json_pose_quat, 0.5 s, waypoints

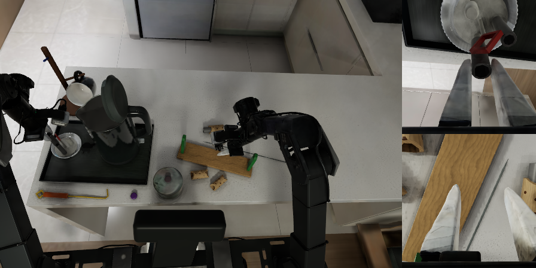R 391 -147 65, 11 46 -88, 97 16 21, 44. L 406 424 97, 2 -9 -100, -99 -10 -1, 19. Camera -5 -3 871, 48 -9 -87, -2 -100 9
{"right": {"position": [0.391, -0.147, 0.065], "rotation": [0.103, -0.611, -0.753, -0.220], "gripper": 0.044}, "left": {"position": [0.406, 0.424, 0.097], "rotation": [0.027, 0.742, -0.669, 0.035], "gripper": 0.019}}

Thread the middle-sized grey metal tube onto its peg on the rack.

{"right": {"position": [0.450, -0.170, 0.070], "rotation": [0.088, -0.614, -0.749, -0.234], "gripper": 0.045}, "left": {"position": [0.405, 0.424, 0.081], "rotation": [0.030, 0.742, -0.669, 0.033], "gripper": 0.014}}
